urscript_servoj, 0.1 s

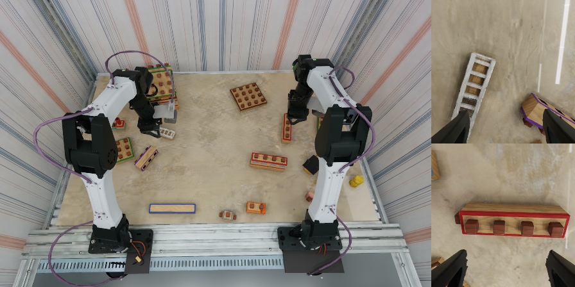R joints 2 124 111 -75 1 101, 428 -302 97, 3 -1 -100, -98 18 -3, 63. L joints -9 119 101 -74 13 79, 379 207 96, -7 -21 -97, -100 -3 8, 60. Camera -113 -6 845, 49 0 -87, -2 -100 -1
servoj([0.0270, 2.1656, 1.9416, -1.3129, 0.0188, 1.7673]) # right
rq_move(79) # right
servoj([-0.1628, 2.0728, 1.7623, -1.3000, 0.2339, 1.3831]) # left
rq_move(87) # left

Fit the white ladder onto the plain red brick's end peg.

servoj([0.0322, 2.1769, 1.9730, -1.3653, -0.0021, 1.7846]) # right
rq_move(77) # right
servoj([-0.2379, 2.1275, 1.8207, -1.2592, 0.0884, 1.5141]) # left
rq_move(90) # left
